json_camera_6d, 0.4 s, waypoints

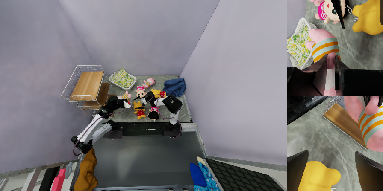R -92 92 911, -94 32 -14, -32 -95 -2, 86. L -174 51 835, 58 -26 77, 18 96 19, 15. Camera 971, 1 -52 -86
{"right": {"position": [-0.092, 0.092, 0.911], "rotation": [0.138, -0.026, -0.990, -0.322, -0.947, -0.020], "gripper": 0.086}, "left": {"position": [-0.174, 0.051, 0.835], "rotation": [0.790, -0.032, -0.612, 0.184, 0.965, 0.188], "gripper": 0.015}}

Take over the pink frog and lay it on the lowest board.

{"right": {"position": [-0.092, 0.105, 0.910], "rotation": [0.141, -0.045, -0.989, -0.365, -0.931, -0.010], "gripper": 0.086}, "left": {"position": [-0.158, 0.099, 0.789], "rotation": [0.672, 0.109, -0.733, 0.007, 0.988, 0.154], "gripper": 0.000}}
